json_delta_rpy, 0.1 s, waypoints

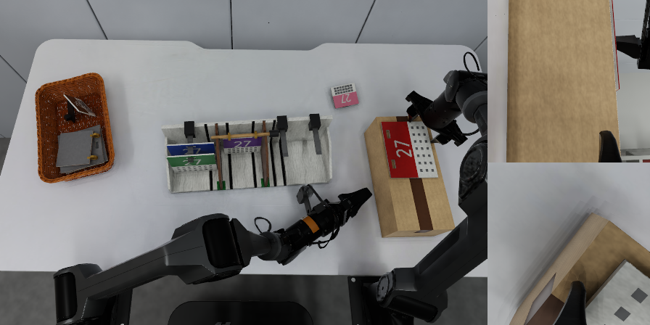R 393 -454 109, 13 -15 -98, -78 -62 -1, 65. L 218 -276 99, 53 -85 0, 1 0 100, 45. Camera -5 3 877, 37 -1 -93, 0 -100 1

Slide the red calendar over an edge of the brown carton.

{"right": {"position": {"x": -4.1, "y": 4.8, "z": -0.3}, "rotation": {"roll": 0.7, "pitch": 1.6, "yaw": 0.2}, "grip": 0.66}, "left": {"rotation": {"roll": 0.3, "pitch": -0.2, "yaw": 0.0}, "grip": 0.46}}
